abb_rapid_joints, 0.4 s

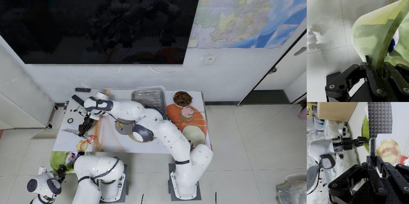R joints 47 58 13 -69 53 114 145, 268 482 660, -67 51 -54, 48 -25 -84, 17. L joints -8 -73 128 -140 87 141 139, 54 624 447, 36 -6 -93, 93 -6 36, 20. Camera -164 -10 1797, 53 -3 -85, -2 -100 2
T_ROB_R: MoveAbsJ [46.8,57.7,13.0,-68.7,53.2,113.9,145.2], vmax, fine, tool0;
T_ROB_R: g_MoveTo 17.1;
T_ROB_L: MoveAbsJ [-8.4,-72.8,128.2,-140.0,86.9,141.2,138.9], vmax, fine, tool0;
T_ROB_L: g_MoveTo 19.8;

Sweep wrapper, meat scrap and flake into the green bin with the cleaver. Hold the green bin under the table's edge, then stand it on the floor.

T_ROB_R: MoveAbsJ [42.8,57.3,12.3,-69.6,54.6,112.7,145.5], vmax, fine, tool0;
T_ROB_R: g_MoveTo 0.0;
T_ROB_L: g_MoveTo 0.3;
